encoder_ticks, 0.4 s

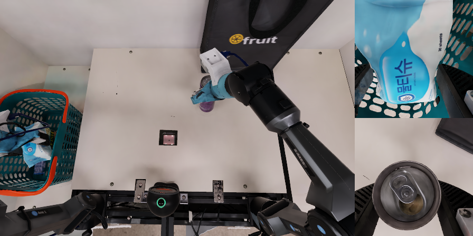R joints 26 95 -80 0 56 0, 368 -100 306, 36 18 -92, 47 -88 1, 56. L joints 48 98 -63 1 60 27, 192 518 192, -2 1 -100, 36 -93 -1, 81. Camera 118 -10 844, 28 2 -96, 1 -100 -1
2341,3135,1134,2048,2689,2046,56,2592,3162,1334,2061,2725,2355,81

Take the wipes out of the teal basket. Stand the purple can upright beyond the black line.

2102,3151,1072,2045,2789,2032,15,2384,3012,1293,2102,2804,2224,41
